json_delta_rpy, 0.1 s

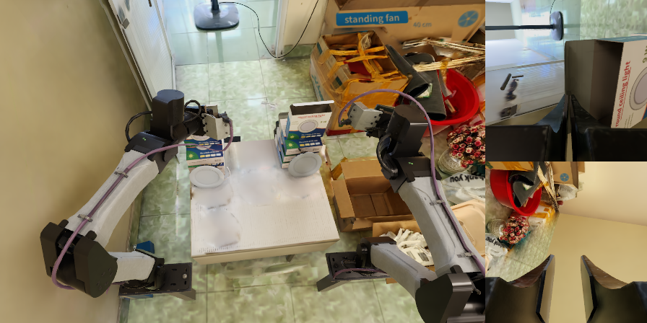R 333 -405 305, 89 -35 -28, 24 -16 96, 29. L 405 153 293, 78 -43 -44, -50 -1 -87, 2. Camera -131 41 896, 51 -1 -86, -6 -100 -2

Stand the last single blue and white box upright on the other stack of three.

{"right": {"grip": 0.35}, "left": {"position": {"x": 2.8, "y": 0.2, "z": -0.4}, "rotation": {"roll": 0.0, "pitch": 1.0, "yaw": -0.1}, "grip": 0.00}}
